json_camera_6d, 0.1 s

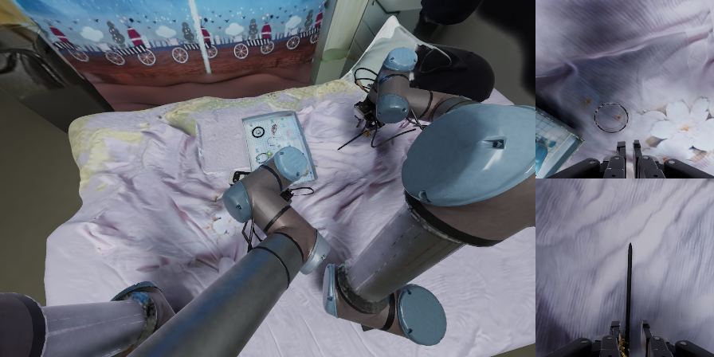R 390 -213 827, 10 35 93, -55 -76 34, 24. L -67 69 697, -39 33 86, -60 62 -51, 9. Camera 785, 0 -41 -91
{"right": {"position": [0.390, -0.213, 0.827], "rotation": [-0.830, 0.547, -0.112, -0.549, -0.763, 0.342], "gripper": 0.024}, "left": {"position": [-0.067, 0.069, 0.697], "rotation": [0.699, 0.714, 0.041, -0.601, 0.617, -0.508], "gripper": 0.009}}

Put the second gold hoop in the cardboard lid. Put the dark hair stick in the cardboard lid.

{"right": {"position": [0.389, -0.212, 0.831], "rotation": [-0.830, 0.547, -0.111, -0.549, -0.763, 0.342], "gripper": 0.024}, "left": {"position": [-0.066, 0.071, 0.701], "rotation": [0.699, 0.714, 0.039, -0.601, 0.617, -0.508], "gripper": 0.009}}
